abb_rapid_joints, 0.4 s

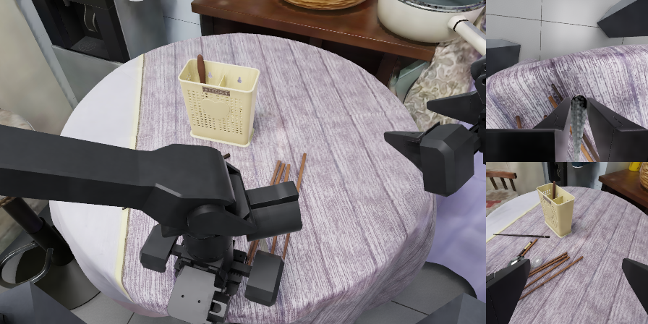R joints -19 45 53 -38 0 0, 209 -204 265, 66 56 -50, 64 -77 0, 86. L joints -16 108 78 -60 0 120, 87 46 47, -1 1 -100, 26 96 0, 12. Camera -95 2 550, 63 1 -77, 2 -100 1
T_ROB_R: MoveAbsJ [-19.2,44.7,52.6,-38.3,-0.2,0.1], vmax, fine, tool0;
T_ROB_R: g_MoveTo 86.0;
T_ROB_L: MoveAbsJ [-16.2,108.4,78.4,-60.3,0.5,120.0], vmax, fine, tool0;
T_ROB_L: g_MoveTo 12.1;

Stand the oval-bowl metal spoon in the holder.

T_ROB_L: MoveAbsJ [-15.1,107.0,79.5,-61.8,0.4,119.2], vmax, fine, tool0;
T_ROB_L: g_MoveTo 0.0;
